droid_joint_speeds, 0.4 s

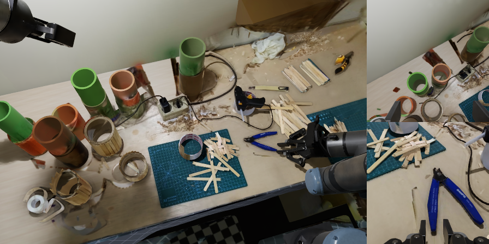R joints -101 -109 -154 11 132 -64, 348 -406 30, 36 61 -70, 86 -51 0, 25. L joints -93 -89 -70 -85 79 25, 556 170 548, 43 -22 -88, -51 -86 -3, 87. Camera 94 20 1010, 41 -11 -90, -26 -96 0

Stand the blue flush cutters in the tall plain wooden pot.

[0.03, -0.06, 0.00, 0.09, -0.01, 0.04, 0.71, 0.00, 0.00, 0.00, 0.00, 0.00, 0.00, 0.00]
